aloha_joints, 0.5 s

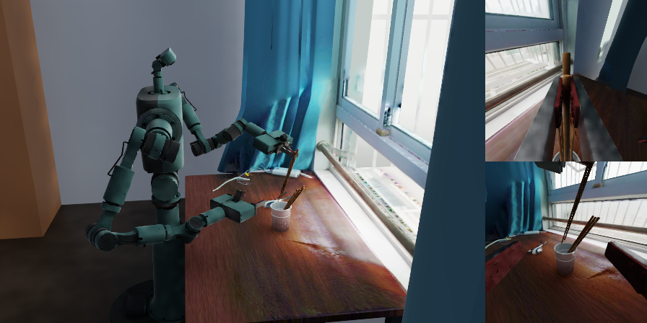R joints 65 -67 71 111 -43 15 -127, 331 -288 192, 79 61 -1, 61 -79 0, 86. L joints -119 -126 154 -74 17 47 -28, 500 -227 340, 59 -76 -25, -79 -61 0, 6. Camera 83 -1767 889, 13 93 -34, 99 -14 0
[-2.070, -2.199, 2.684, -1.296, 0.302, 0.822, -0.486, 0.07, 1.142, -1.176, 1.231, 1.945, -0.747, 0.264, -2.220, 1.00]

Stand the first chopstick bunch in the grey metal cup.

[-1.963, -2.223, 2.645, -1.290, 0.348, 0.781, -0.395, 0.00, 1.142, -1.176, 1.231, 1.945, -0.747, 0.264, -2.220, 1.00]
